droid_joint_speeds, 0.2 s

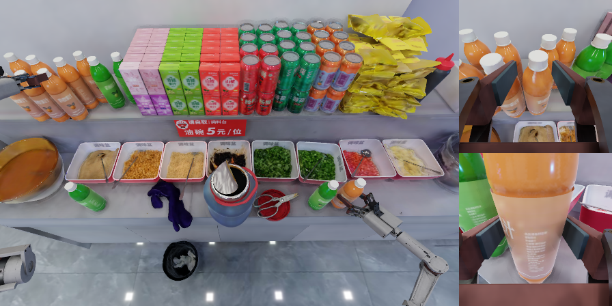R joints 117 -73 -54 -70 67 75 -73, 718 -498 94, 83 49 -26, 51 -86 -1, 61. L joints -158 -71 100 -67 -20 69 -2, 946 571 470, 90 0 -43, 1 -100 1, 47. Torso joints 514. Base. Camera 395 -39 882, 54 1 -84, 0 -100 -1

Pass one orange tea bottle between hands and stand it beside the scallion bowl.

[0.00, -0.01, 0.00, 0.00, 0.01, -0.01, -0.02, 0.00, -0.18, -0.08, 0.07, 0.50, 0.02, -0.32, 0.08, 0.39, 0.000, 0.000, 0.000, 0.00]
